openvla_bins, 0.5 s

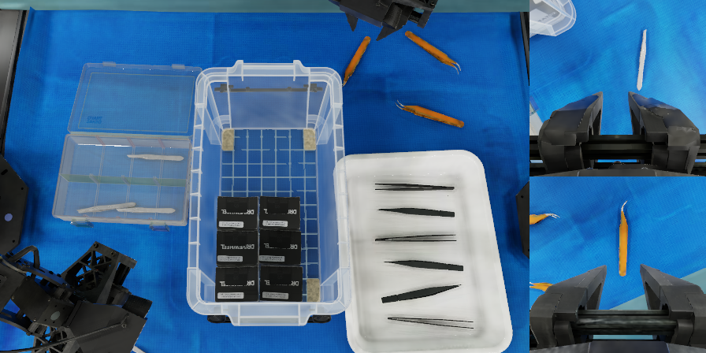R 158 -228 784, -8 45 89, -88 -45 15, 36. L -183 183 662, 33 41 85, -42 87 -25, 26. Camera 766, -1 -30 -95

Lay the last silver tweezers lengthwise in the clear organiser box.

128 128 128 128 128 128 127 128 147 133 127 128 131 100
